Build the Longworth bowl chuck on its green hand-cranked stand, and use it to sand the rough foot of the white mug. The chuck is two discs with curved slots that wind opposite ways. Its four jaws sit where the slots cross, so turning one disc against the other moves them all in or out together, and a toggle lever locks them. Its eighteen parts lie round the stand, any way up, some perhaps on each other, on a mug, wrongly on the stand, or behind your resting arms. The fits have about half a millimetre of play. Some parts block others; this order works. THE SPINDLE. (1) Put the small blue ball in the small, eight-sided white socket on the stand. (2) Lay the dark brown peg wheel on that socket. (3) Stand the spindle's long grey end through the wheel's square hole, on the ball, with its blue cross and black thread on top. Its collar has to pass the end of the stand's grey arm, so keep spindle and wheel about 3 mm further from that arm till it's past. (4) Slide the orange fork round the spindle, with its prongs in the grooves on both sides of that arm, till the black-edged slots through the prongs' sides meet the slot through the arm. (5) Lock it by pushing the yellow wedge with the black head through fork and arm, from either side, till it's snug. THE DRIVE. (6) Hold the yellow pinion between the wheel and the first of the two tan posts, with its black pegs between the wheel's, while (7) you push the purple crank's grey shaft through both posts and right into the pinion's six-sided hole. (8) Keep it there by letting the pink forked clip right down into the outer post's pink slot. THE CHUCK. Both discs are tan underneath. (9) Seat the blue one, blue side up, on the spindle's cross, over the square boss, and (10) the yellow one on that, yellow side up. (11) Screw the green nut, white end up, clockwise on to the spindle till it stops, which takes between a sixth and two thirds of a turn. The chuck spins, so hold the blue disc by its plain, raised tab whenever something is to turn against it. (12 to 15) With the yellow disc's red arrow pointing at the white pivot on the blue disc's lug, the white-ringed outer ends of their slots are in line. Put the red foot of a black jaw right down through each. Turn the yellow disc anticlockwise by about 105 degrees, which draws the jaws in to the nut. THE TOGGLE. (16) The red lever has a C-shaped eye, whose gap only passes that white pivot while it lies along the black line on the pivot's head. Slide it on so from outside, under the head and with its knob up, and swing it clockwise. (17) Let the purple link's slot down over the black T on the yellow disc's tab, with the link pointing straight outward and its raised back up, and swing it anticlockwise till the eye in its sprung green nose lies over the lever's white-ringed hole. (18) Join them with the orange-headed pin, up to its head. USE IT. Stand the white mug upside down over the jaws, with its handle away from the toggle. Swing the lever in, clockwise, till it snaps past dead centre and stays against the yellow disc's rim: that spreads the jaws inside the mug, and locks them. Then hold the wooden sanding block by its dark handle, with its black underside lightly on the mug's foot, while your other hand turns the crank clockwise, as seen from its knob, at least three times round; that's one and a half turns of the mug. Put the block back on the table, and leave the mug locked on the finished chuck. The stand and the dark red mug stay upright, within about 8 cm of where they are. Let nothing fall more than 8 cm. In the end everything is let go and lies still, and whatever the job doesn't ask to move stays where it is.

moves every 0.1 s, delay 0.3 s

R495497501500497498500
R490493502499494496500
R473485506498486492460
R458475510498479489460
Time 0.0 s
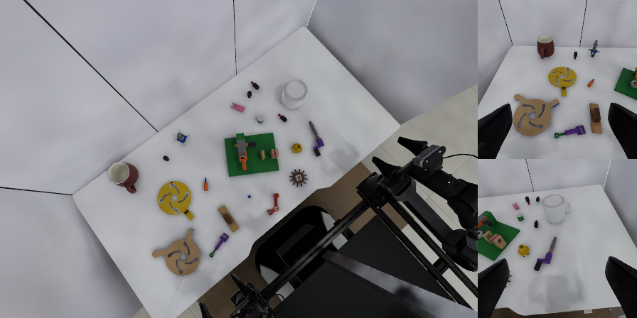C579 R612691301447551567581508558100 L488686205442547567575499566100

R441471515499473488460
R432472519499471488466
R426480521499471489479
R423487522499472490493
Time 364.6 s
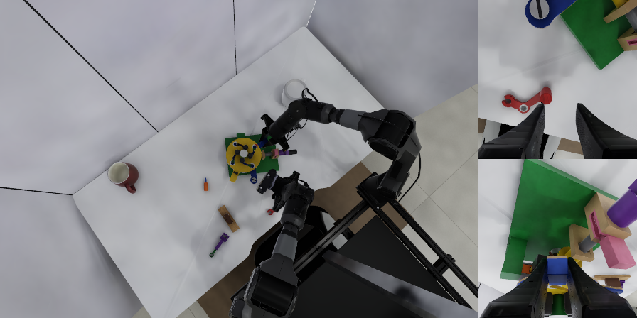C579 R525736316456586475553502415018 L540736272489599513547494588032

L494507496498499504500
L494506497498500504500
L495505497498500504500
L495505497497500503500
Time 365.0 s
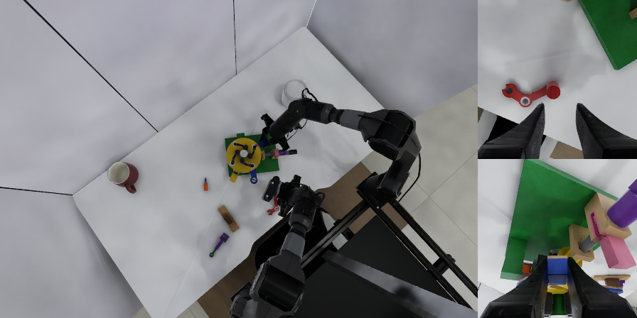C579 R525736316456586475553502415018 L540739270485598511541496591032

L495504497498500503500
L497503498
L498501499
hold
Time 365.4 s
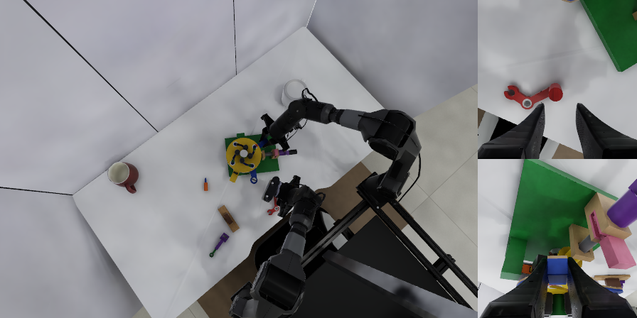C579 R525736316456586475553502415018 L540740269483598510541498591032

hold
hold
hold
L499504500
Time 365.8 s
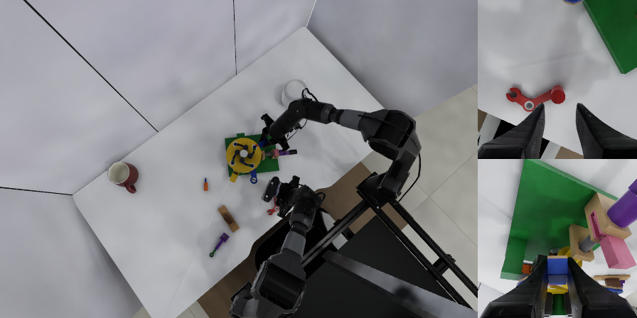C579 R525736316456586475553502415018 L539741269482598509541499591032

L498508501
L496515502
L496519504
L496519506
L498512506
L498509506
L498508505
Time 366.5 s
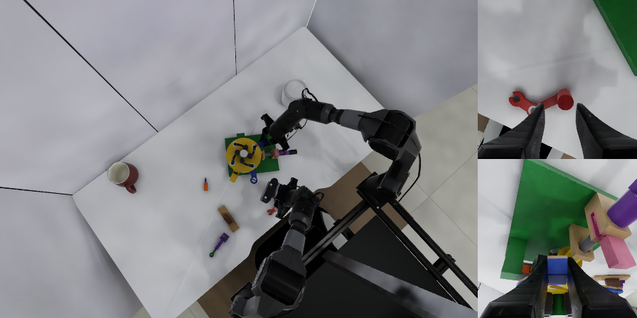C579 R525736316456586475553502415018 L538747268481598508541501591032

L498510505
L498510505
L499509505
L499507506
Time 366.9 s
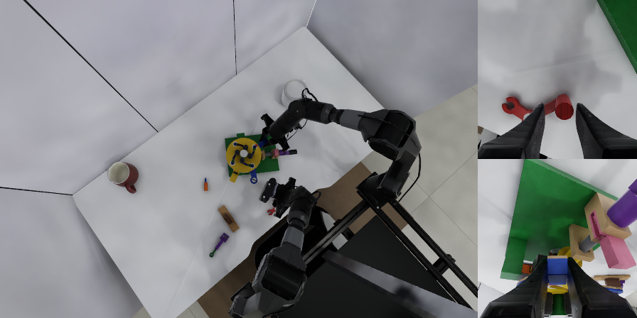C579 R525736316456586475553502415018 L537749269481598508541501591032

L499507505
L499505505
L499503505
L499501504
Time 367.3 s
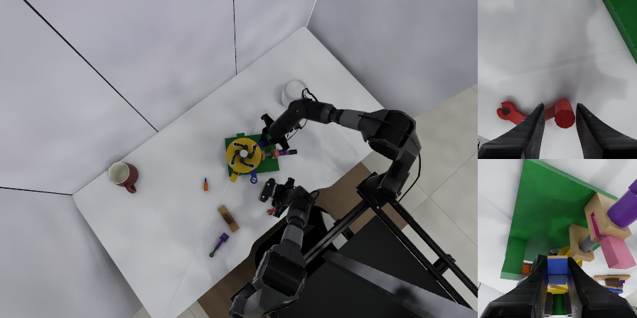C579 R525736316456586475553502415018 L537752269481598508541501591032

L500500504
L500500504
L500500504
L500500502
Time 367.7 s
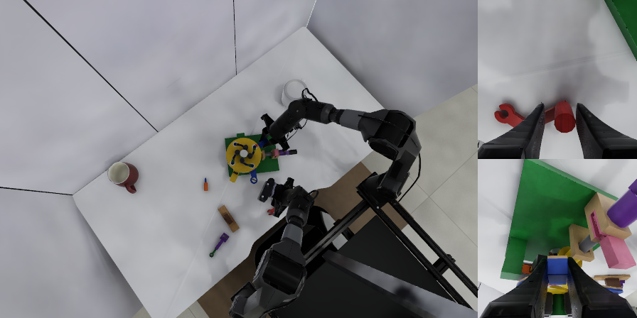C579 R525736316456586475553502415018 L536752269481598508541500591032

hold
hold
L500500500499500500477
L500500500499500500477
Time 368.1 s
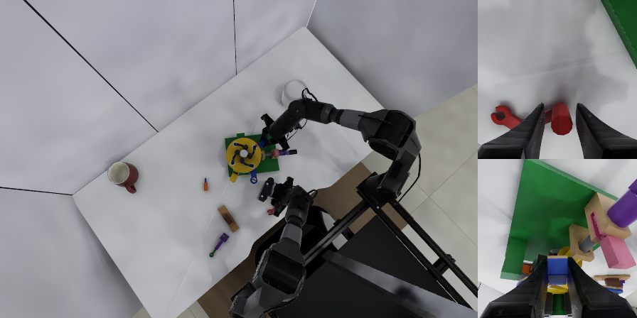C579 R525736316456586475553502415018 L536752270482598509541499591032

L500499500499500500488
L500499500500500500492
L500500500500500500492
L500500500499500500492
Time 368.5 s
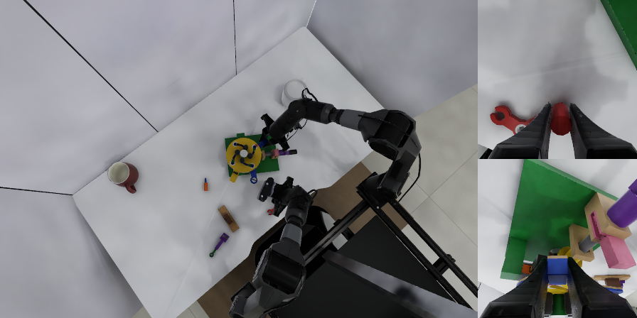C579 R525736316456586475553502415018 L536752270482598509541499591018

hold
hold
hold
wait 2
L500496500
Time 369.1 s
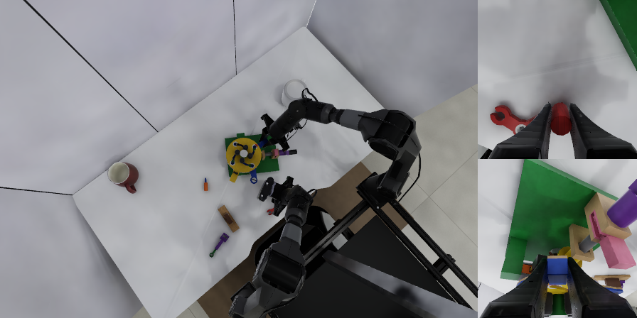C579 R525736316456586475553502415018 L536752270482598509541499591018

L501493500
L501484500
L502477501501501500490
L502473504502504499490
L503474506502508499490
L504477510501514498490
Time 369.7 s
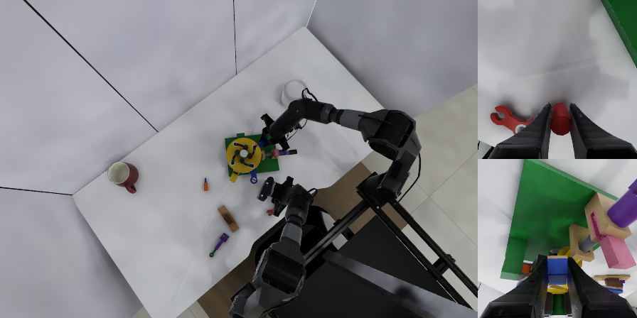C579 R525736316456586475553502415018 L536750270481598507541502591018

L504479512500518498490
L504477517501525498490
L504474520501530499490
L504471522502535499490
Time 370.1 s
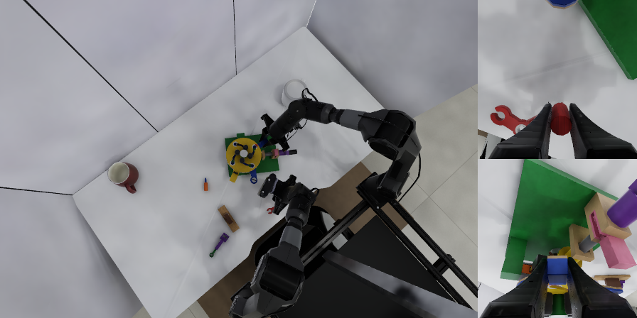C579 R525736316456586475553502415018 L537744272483598509552501585018

L504469523502537500490
L504469521502536500490
L504470520503534500490
L503474516503528500490
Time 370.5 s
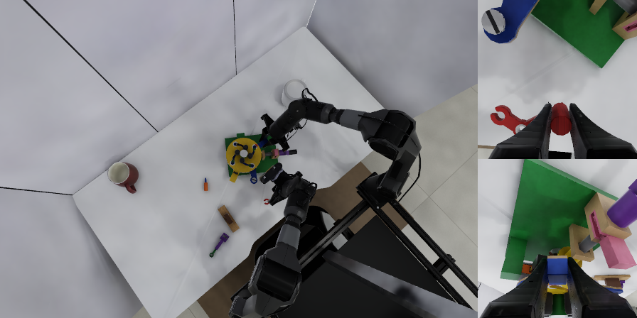C579 R525736316456586475553502415018 L538738278488598513579501562018

L502477514504523500490
L498483511503516500490
L494488510503511500490
L492492509503506499490
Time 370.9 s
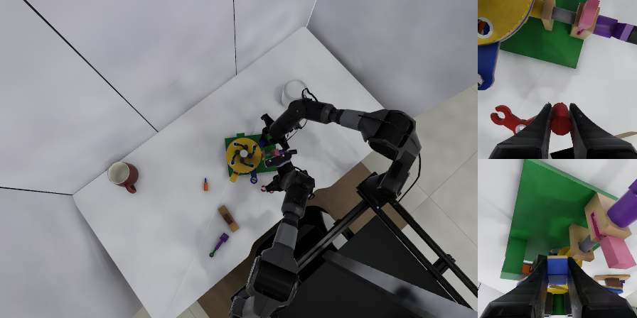C579 R525736316456586475553502415018 L539732284493598517595501532018

L492495508503503499490
L496495506503501499490
L499495505503501499490
L502494504503501499490
